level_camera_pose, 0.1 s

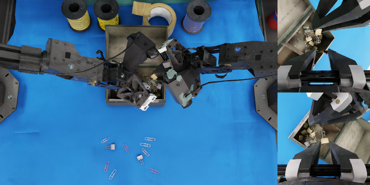R 67 645 199, -64 77 4, -53 -48 71, 16. L 30 660 161, 54 84 2, 60 -37 -71, 26. Camera 781, 2 97 23, 100 -2 0
R517661300436577504447452571016 L508665290554584502560463429026

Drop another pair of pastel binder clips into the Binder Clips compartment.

R518664300438579504446454571001 L507667291553584502560464429007
